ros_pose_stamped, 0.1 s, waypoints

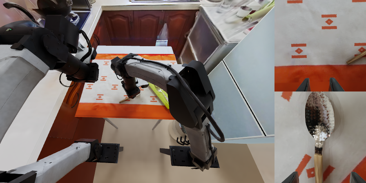R 301 78 51, 1 0 -100, -86 -51 -1, 44. L 285 230 224, 39 0 -92, 0 -100 0, 18. Camera 31 26 558, 49 3 -87, 4 -100 -2
right_pose: {position: {x: 0.3013, y: 0.0782, z: 0.0508}, orientation: {x: -0.870, y: 0.493, z: -0.004, w: 0.005}}
right_gripper: {position: 0.0438}
left_pose: {position: {x: 0.2847, y: 0.2303, z: 0.2240}, orientation: {x: -0.980, y: 0.000, z: -0.201, w: 0.002}}
left_gripper: {position: 0.0179}

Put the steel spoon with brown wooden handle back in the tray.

right_pose: {position: {x: 0.3041, y: 0.0904, z: 0.0267}, orientation: {x: -0.866, y: 0.499, z: 0.004, w: -0.009}}
right_gripper: {position: 0.0441}
left_pose: {position: {x: 0.2848, y: 0.2303, z: 0.2241}, orientation: {x: -0.980, y: 0.003, z: -0.201, w: 0.000}}
left_gripper: {position: 0.0165}
